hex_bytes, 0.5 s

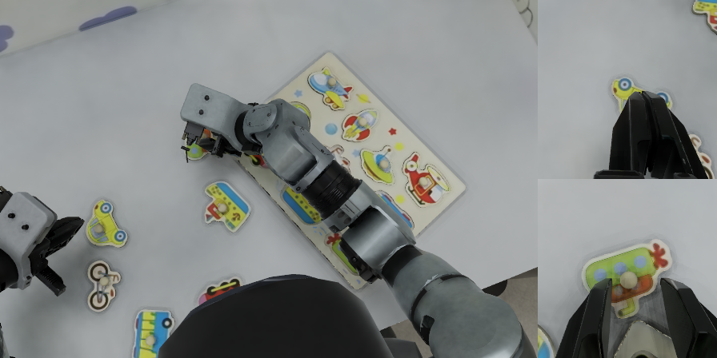R -91 685 243, -62 75 22, 33 -1 94, 32. L -253 630 97, 45 71 55, 78 0 -63, 0. Camera 712, 0 97 24, 100 0 0

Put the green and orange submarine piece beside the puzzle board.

7CA7FD8577FE7F97F6FFF800800800800800800FFF
